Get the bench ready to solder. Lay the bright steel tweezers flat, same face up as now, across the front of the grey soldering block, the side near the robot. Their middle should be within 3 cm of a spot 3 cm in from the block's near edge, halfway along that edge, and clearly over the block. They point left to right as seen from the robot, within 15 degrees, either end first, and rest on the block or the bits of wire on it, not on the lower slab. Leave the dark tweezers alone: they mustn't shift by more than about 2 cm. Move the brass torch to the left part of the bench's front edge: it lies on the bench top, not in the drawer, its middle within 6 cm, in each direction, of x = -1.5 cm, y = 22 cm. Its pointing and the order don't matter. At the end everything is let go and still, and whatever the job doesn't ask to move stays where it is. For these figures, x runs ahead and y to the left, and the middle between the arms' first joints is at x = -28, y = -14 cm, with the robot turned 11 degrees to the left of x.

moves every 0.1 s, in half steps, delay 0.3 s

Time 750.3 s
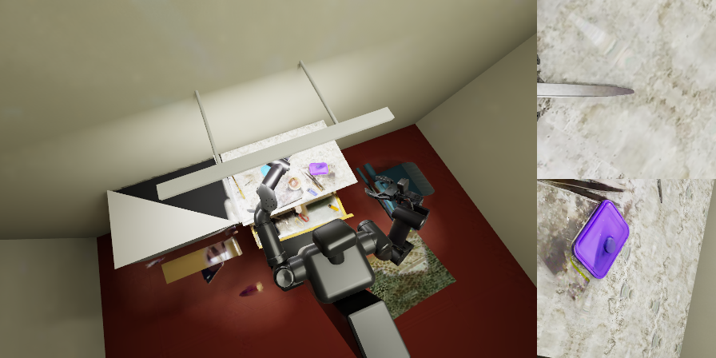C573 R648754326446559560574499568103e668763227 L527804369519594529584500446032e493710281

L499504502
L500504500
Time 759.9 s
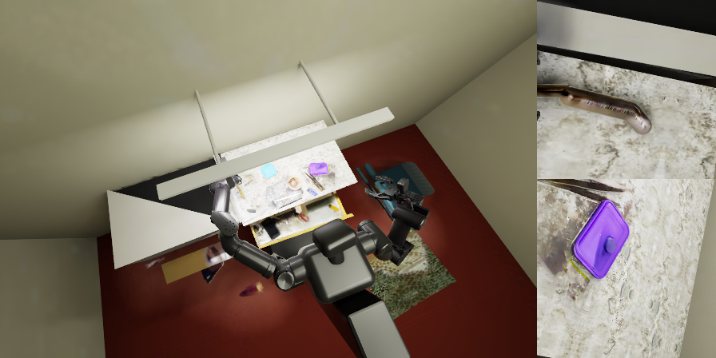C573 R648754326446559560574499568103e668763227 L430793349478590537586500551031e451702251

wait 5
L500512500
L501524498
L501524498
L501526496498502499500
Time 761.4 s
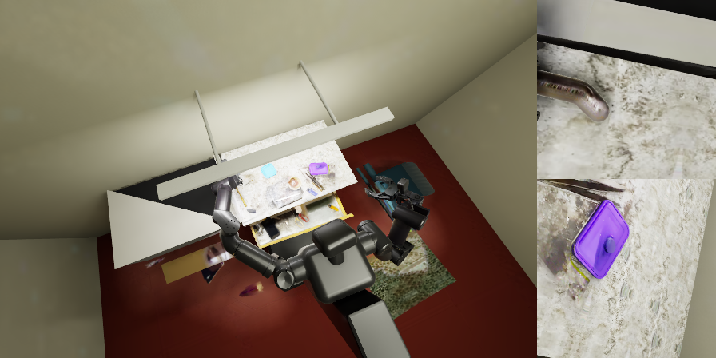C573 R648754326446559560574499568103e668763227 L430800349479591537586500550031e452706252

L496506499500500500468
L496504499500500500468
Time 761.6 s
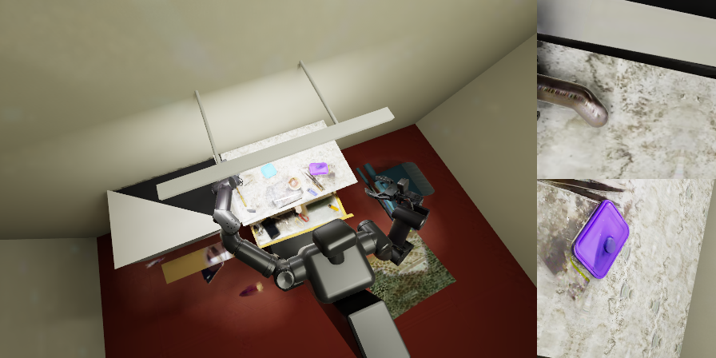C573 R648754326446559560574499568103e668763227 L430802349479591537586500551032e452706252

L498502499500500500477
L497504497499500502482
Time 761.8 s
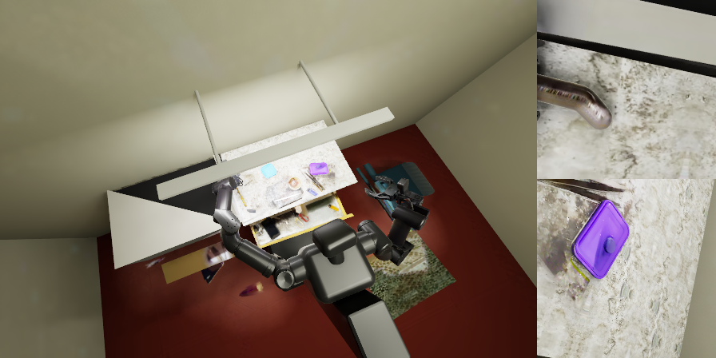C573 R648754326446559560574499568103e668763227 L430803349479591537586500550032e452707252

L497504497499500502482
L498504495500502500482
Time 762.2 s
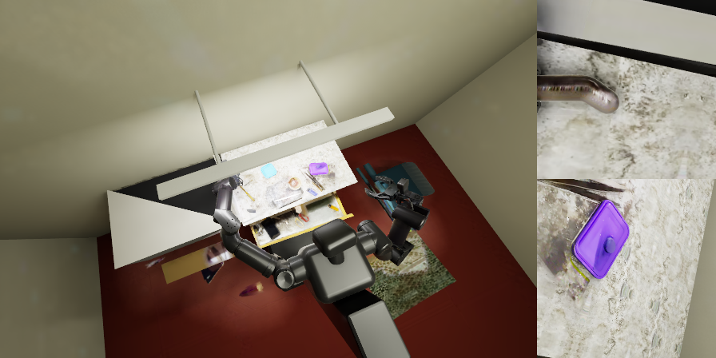C573 R648754326446559560574499568103e668763227 L430803349479590537586499550018e452707252

L500478496
L501468498
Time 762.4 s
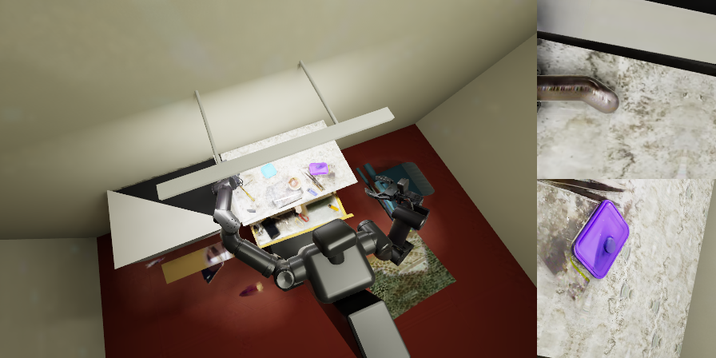C573 R648754326446559560574499568103e668763227 L430803349479590538587499550018e452707252

L507448481502502501490
L517436462502504501490
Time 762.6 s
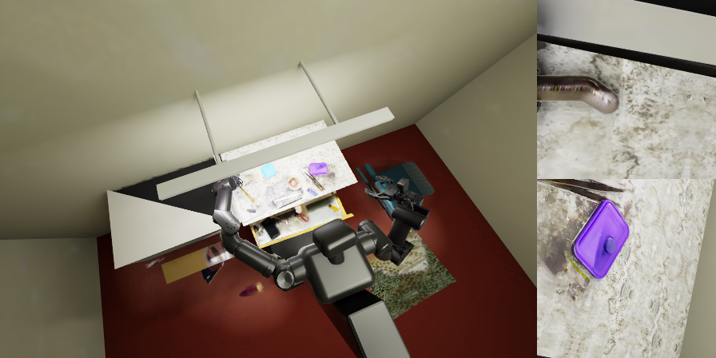C573 R648754326446559560574499568103e668763227 L430803348479591537587500550018e452706251

L523426447503506499490
L528424440504508500490
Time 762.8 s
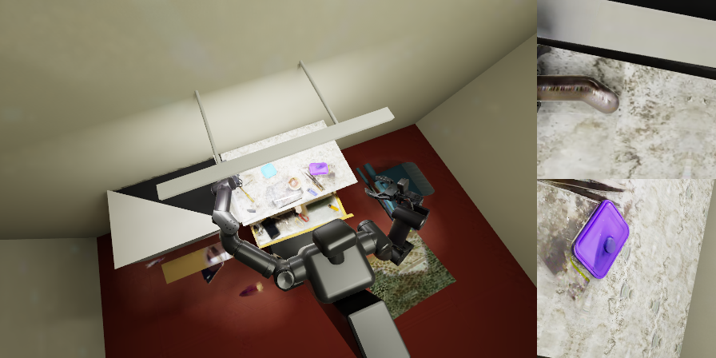C573 R648754326446559560574499568103e668763227 L431800347479591536587500549018e451705249

L516448465504504500490
L504472495
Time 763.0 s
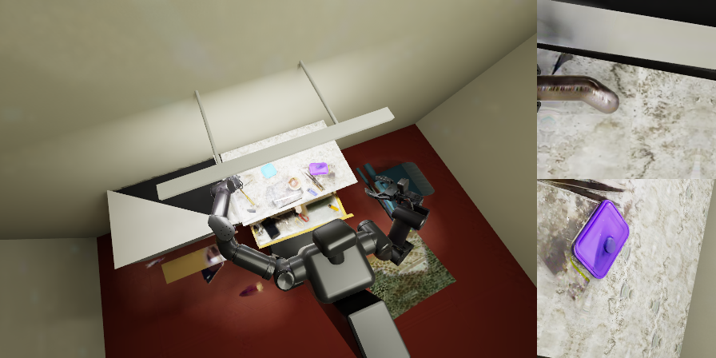C573 R648754326446559560574499568103e668763227 L433795341479591536588501548018e447702243

L500486506
L502490505
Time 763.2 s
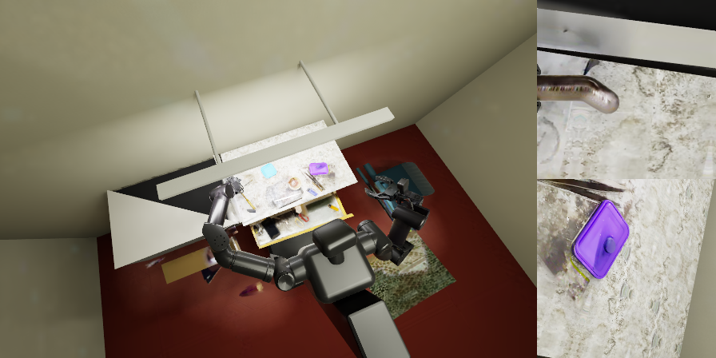C573 R648754326446559560574499568103e668763227 L435790335480591536589501546018e444700236

L502490505
L500490506
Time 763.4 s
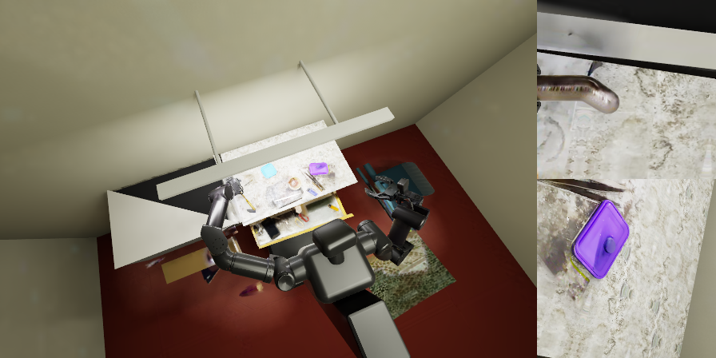C573 R648754326446559560574499568103e668763227 L435789334481591537589500546018e443699235

L498492506
L499496502
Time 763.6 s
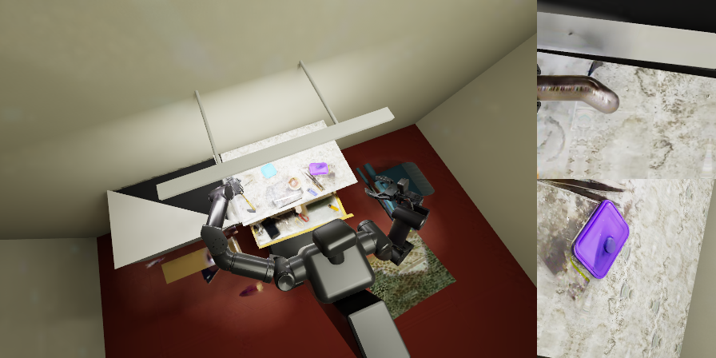C573 R648754326446559560574499568103e668763227 L436789334481591537589500546018e443699235

hold
hold
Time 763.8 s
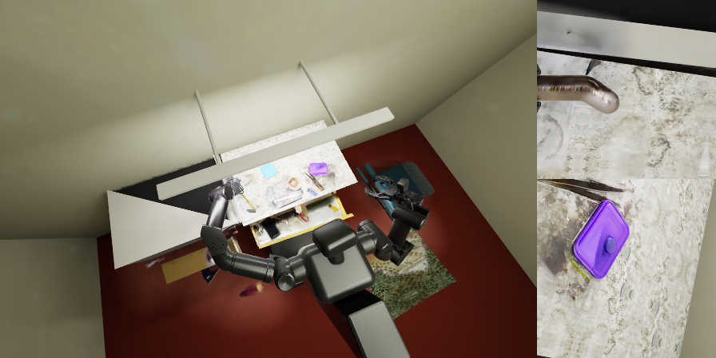C573 R648754326446559560574499568103e668763227 L436788335481591537589500546018e443699234

hold
hold
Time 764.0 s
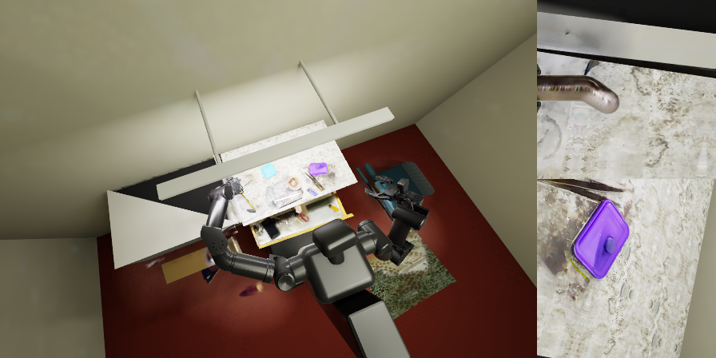C573 R648754326446559560574499568103e668763227 L435788335481591538589500546018e443699234

L506506490500506500490e496504490
L521520459499518497490e484512459
L539536419497534497490e475524423
L550542391499542497490e472534396
L555536384499540497490e478536388
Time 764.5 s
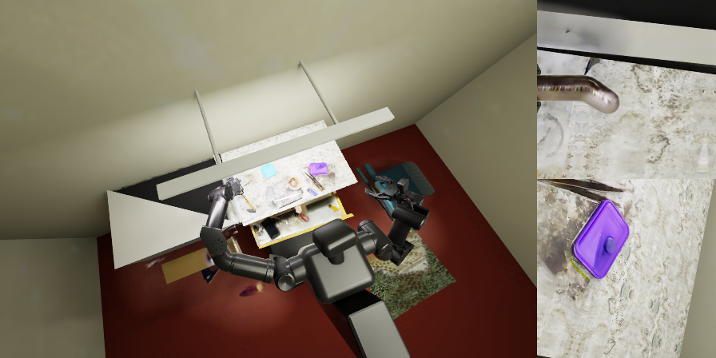C573 R648754326446559560574499568103e668763227 L437788334482590539591500542018e442700232

L547526398500532500490e488530400
L529514432500520500490e495520431
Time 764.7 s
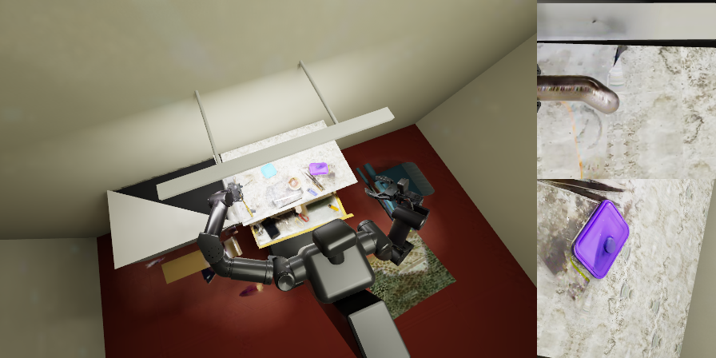C573 R648754326446559560574499568103e668763227 L441791325488591541596500529018e440702224

L515508467499508497490e499510470
L503502493
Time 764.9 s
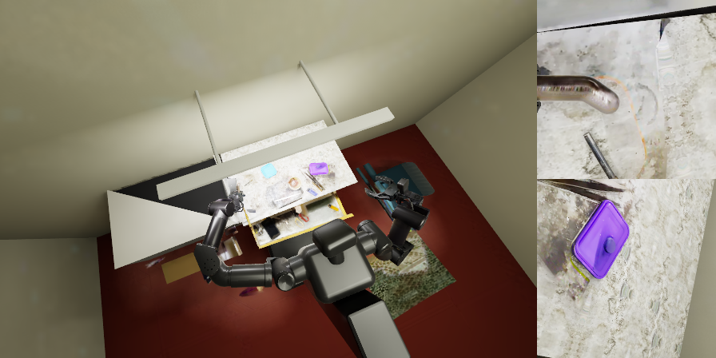C573 R648754326446559560574499568103e668763227 L446794315493591542599500515018e438705214

L501504496
L500504496
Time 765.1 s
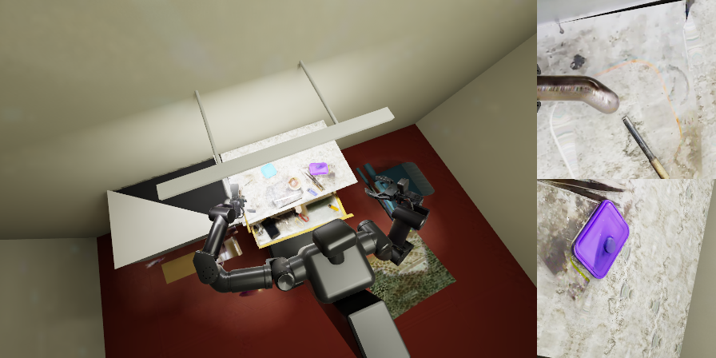C573 R648754326446559560574499568103e668763227 L448795309496591542600500510018e438707208

L500504496
L501504496
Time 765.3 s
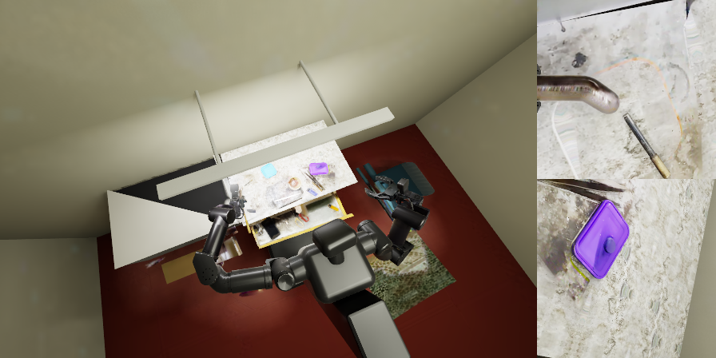C573 R648754326446559560574499568103e668763227 L449795309497591542600499509018e438707208

L501504498
hold
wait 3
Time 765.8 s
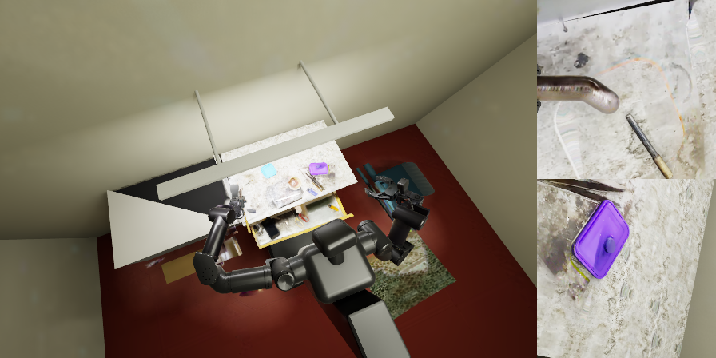C573 R648754326446559560574499568103e668763227 L449795308497591542600499509018e438707208

L500510500
L500520500
L501526498
L501526498
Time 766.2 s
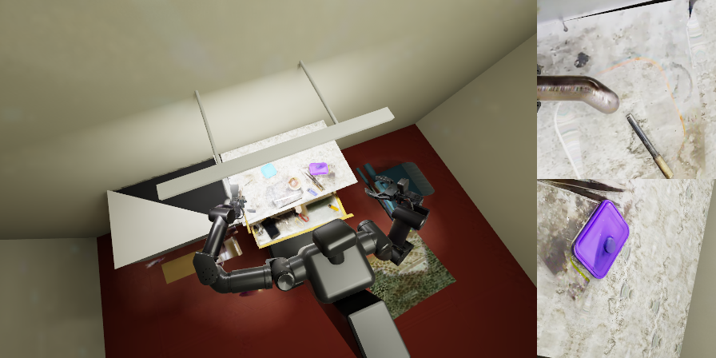C573 R648754326446559560574499568103e668763227 L449796308497591542600499509018e438707208

L501526498
L498526499
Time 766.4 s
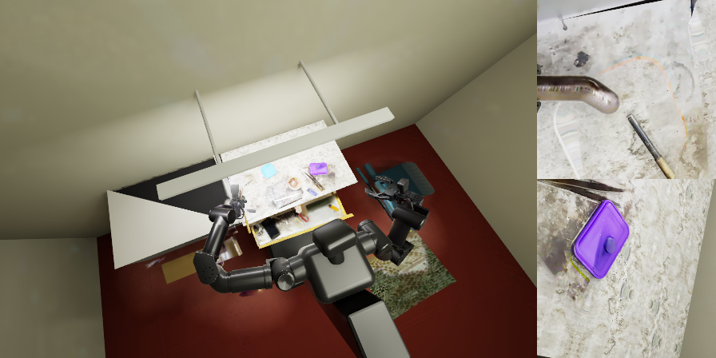C573 R648754326446559560574499568103e668763227 L449798308497591542600500509018e438708208

L499520497
L501514498
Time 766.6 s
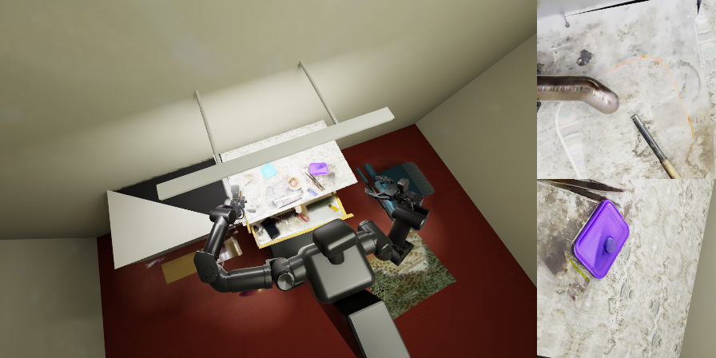C573 R648754326446559560574499568103e668763227 L449799308497591542600499509018e438708208

L501508498500500500514
L501504498500500500513
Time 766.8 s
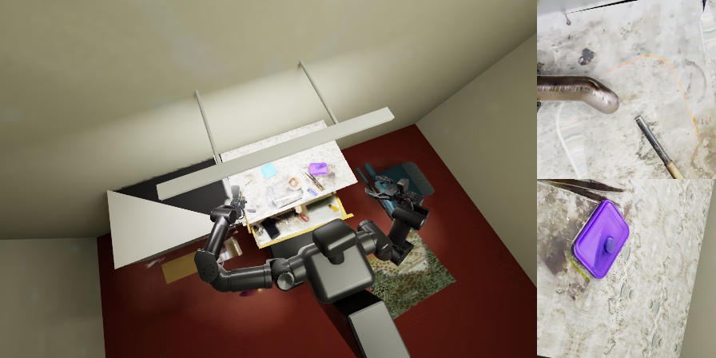C573 R648754326446559560574499568103e668763227 L449802308497591542600499509018e438708209

L498502499500500500512
L501502498500500500505
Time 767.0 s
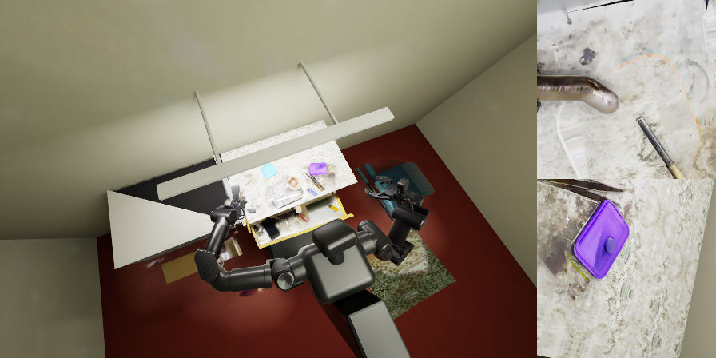C573 R648754326446559560574499568103e668763227 L449803308497591542600499509019e438709209

L499486497
L499470497
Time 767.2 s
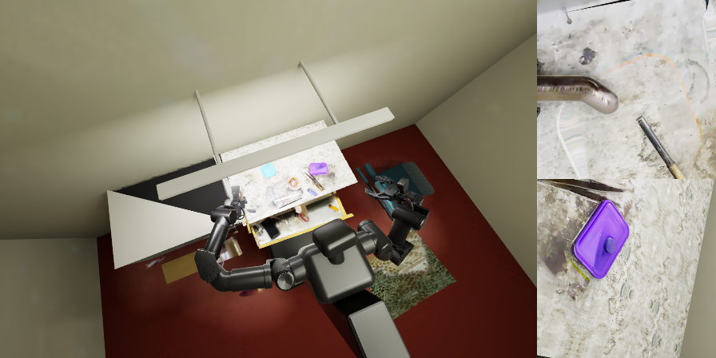C573 R648754326446559560574499568103e668763227 L449803308497591542600500509028e438709209

L499430504502500501515
L500402506502500501515
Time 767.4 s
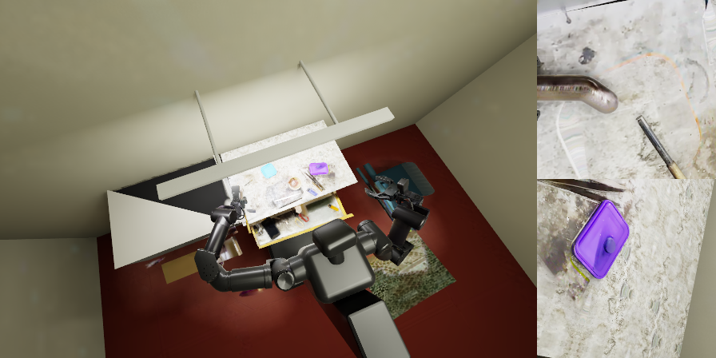C573 R648754326446559560574499568103e668763227 L449803308497591542600499509030e438709209

L497386512504500501526
L496386511504500501519
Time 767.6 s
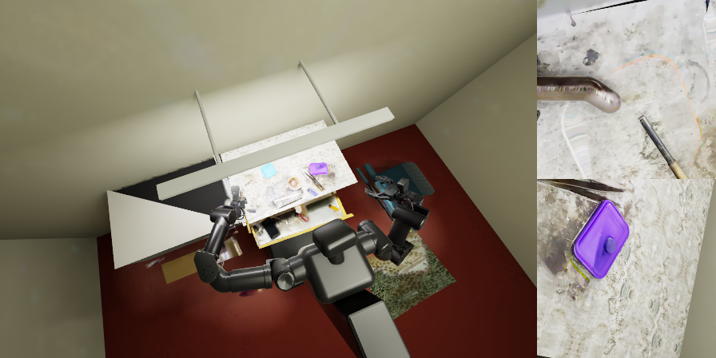C573 R648754326446559560574499568103e668763227 L449800307497591541600499509032e438708208

L494428510504500501512
L494468510
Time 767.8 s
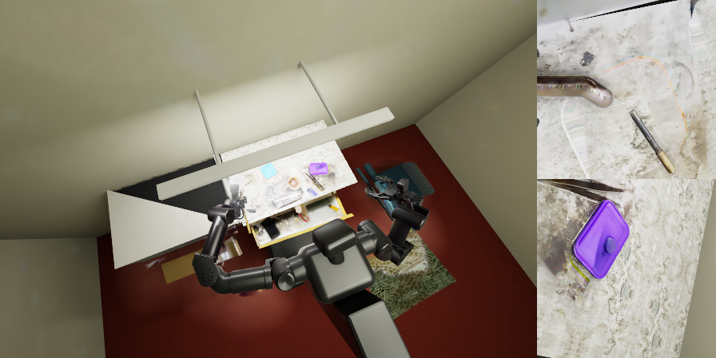C573 R648754326446559560574499568103e668763227 L449790307497591541600499509044e438706207

L497496501
hold
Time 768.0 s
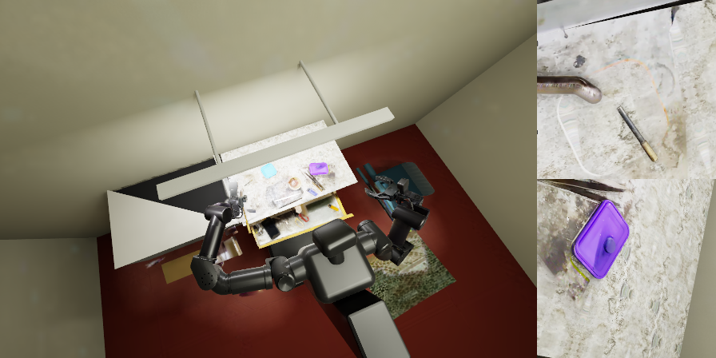C573 R648754326446559560574499568103e668763227 L449781308497591541600499509057e438704207

hold
hold
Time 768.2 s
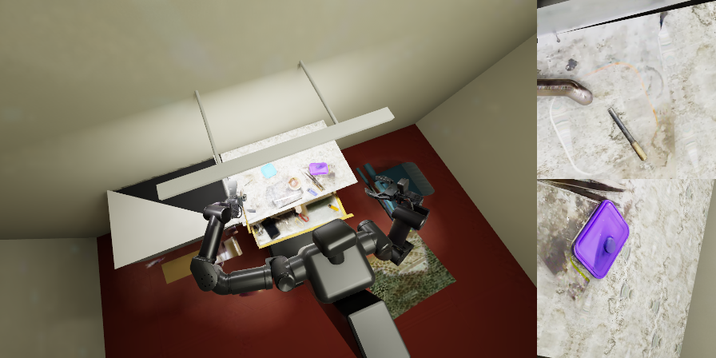C573 R648754326446559560574499568103e668763227 L449779308497591542600500509059e438703207

hold
hold
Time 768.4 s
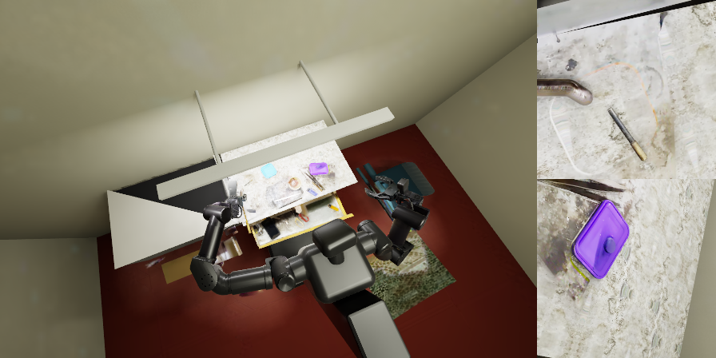C573 R648754326446559560574499568103e668763227 L449779308497591542600500509059e438703207

hold
hold
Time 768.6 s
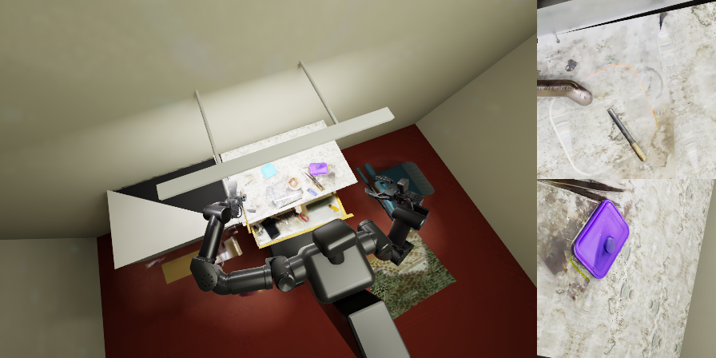C573 R648754326446559560574499568103e668763227 L449779308497591542600500509059e438703207

hold
hold
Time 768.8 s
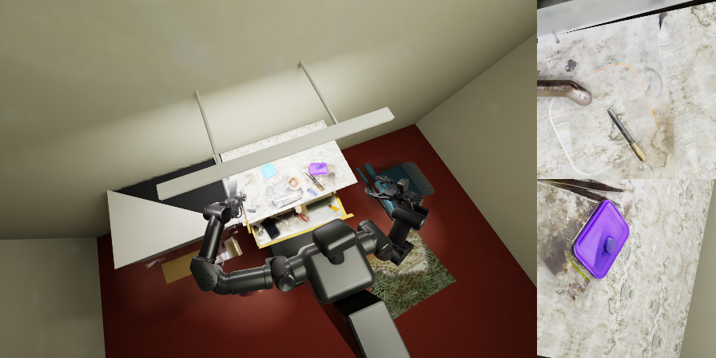C573 R648754326446559560574499568103e668763227 L449779308496591542600500509059e438703207

hold
hold
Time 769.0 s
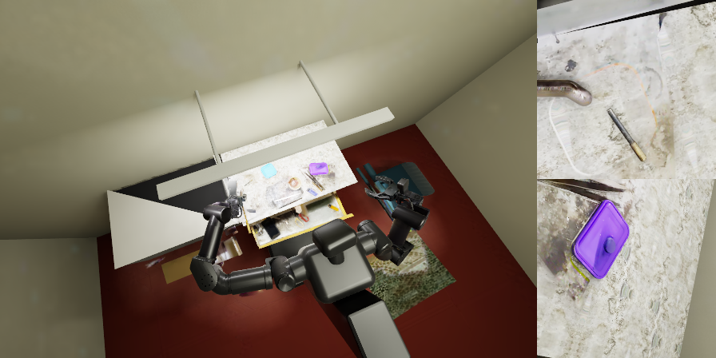C573 R648754326446559560574499568103e668763227 L449779308496591542600500509059e438703207

hold
hold
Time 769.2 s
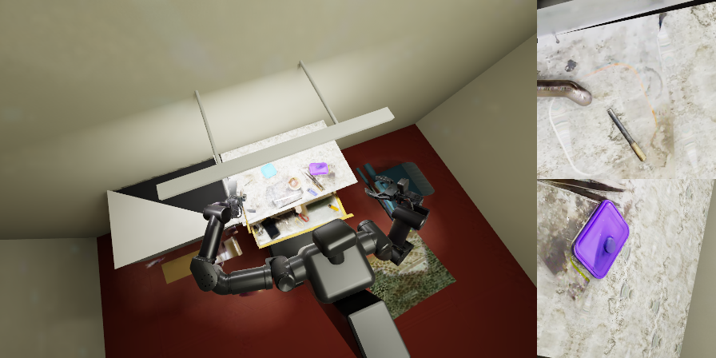C573 R648754326446559560574499568103e668763227 L449779308496591542600500509059e438703207

done
